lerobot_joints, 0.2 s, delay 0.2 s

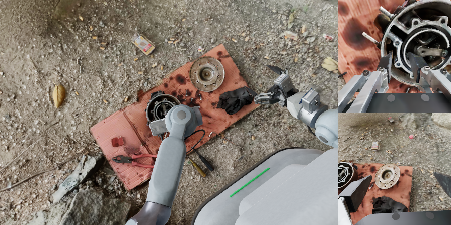R joints -114 74 29 123 11 -13 3, 308 -220 255, 82 10 -56, 12 -99 1, 101. L joints 42 -67 31 -82 -124 -34 -67, 363 86 55, 13 5 -99, 95 -30 11, 29. Camera 281 149 1283, 9 -7 -99, -58 -81 0
{"right_j1.pos": -113.9, "right_j2.pos": 73.5, "right_j3.pos": 28.6, "right_j4.pos": 122.7, "right_j5.pos": 11.4, "right_j6.pos": -13.5, "right_j7.pos": 2.6, "right_grip.pos": 100, "left_j1.pos": 42.4, "left_j2.pos": -67.1, "left_j3.pos": 30.9, "left_j4.pos": -82.3, "left_j5.pos": -123.9, "left_j6.pos": -34.1, "left_j7.pos": -67.3, "left_grip.pos": 29}

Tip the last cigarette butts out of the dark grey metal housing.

{"right_j1.pos": -113.9, "right_j2.pos": 73.5, "right_j3.pos": 28.6, "right_j4.pos": 122.7, "right_j5.pos": 11.4, "right_j6.pos": -13.5, "right_j7.pos": 2.6, "right_grip.pos": 100, "left_j1.pos": 40.5, "left_j2.pos": -65.5, "left_j3.pos": 32.5, "left_j4.pos": -87.0, "left_j5.pos": -121.5, "left_j6.pos": -28.4, "left_j7.pos": -73.0, "left_grip.pos": 27}
